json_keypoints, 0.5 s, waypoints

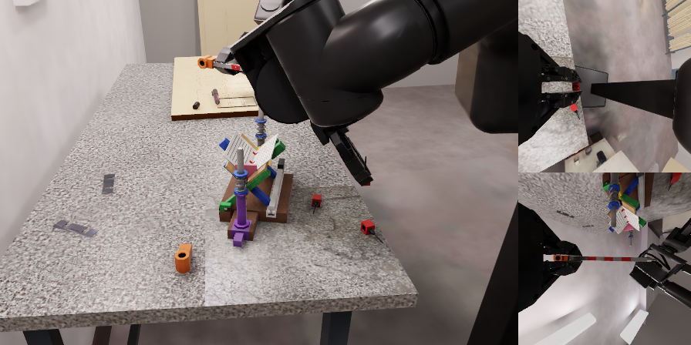R 493 -160 255, 35 94 0, 0 0 100, 10. L 171 -8 85, -57 -6 -82, -11 99 1, 20. Camera 242 755 499, 16 -86 -48, -98 -18 0
{"right": {"points": [451.7, -272.6, 254.8, 493.4, -160.1, 239.7, 493.3, -160.1, 269.7]}, "left": {"points": [238.8, -1.0, 183.6, 168.3, 11.6, 85.3, 172.8, -28.1, 85.1]}}

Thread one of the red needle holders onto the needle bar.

{"right": {"points": [451.7, -272.6, 254.7, 493.5, -160.2, 244.6, 493.4, -160.1, 264.6]}, "left": {"points": [280.6, 8.0, 211.4, 189.6, -6.7, 133.9, 196.8, -25.3, 131.6]}}
